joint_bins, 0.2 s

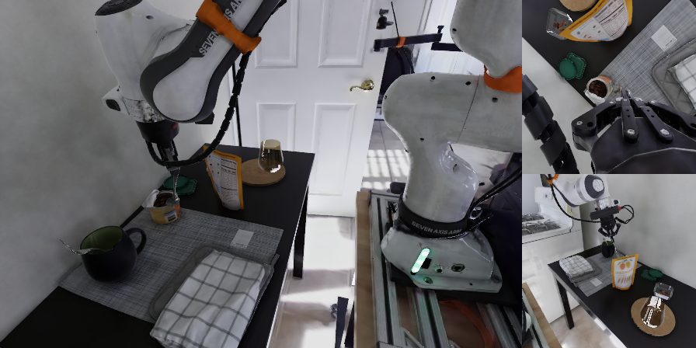R joints 74 12 -64 -129 -9 140 -25, 556 59 211, 14 -26 -96, -65 70 -28, 3. Camera 183 508 534, 28 -80 -54, -95 -31 -4

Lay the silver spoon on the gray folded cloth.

136 121 119 119 124 140 157 1
